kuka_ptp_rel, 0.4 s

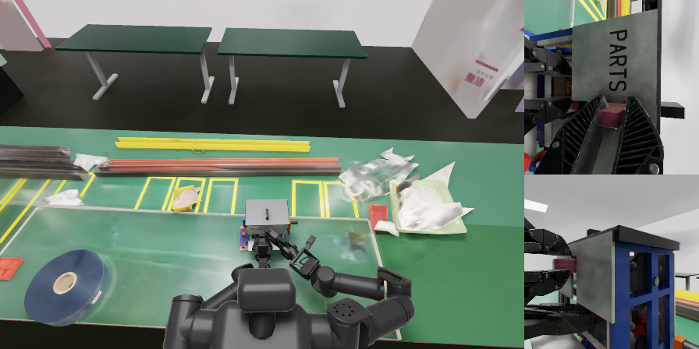R joints -51 -63 94 -129 -146 -25 22, 435 -9 249, 65 76 0, 0 0 -100, 22. L joints -10 17 -54 -109 28 15 63, 486 18 152, 97 7 -24, 7 -100 1, 32. Camera -105 0 1324, 64 2 -77, 4 -100 1

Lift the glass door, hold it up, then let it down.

R: GRIP(8.9)
L: PTP_REL {A1 -1.13, A2 0.41, A3 -1.87, A4 2.51, A5 0.52, A6 -3.38, A7 0.93}
L: GRIP(18.3)
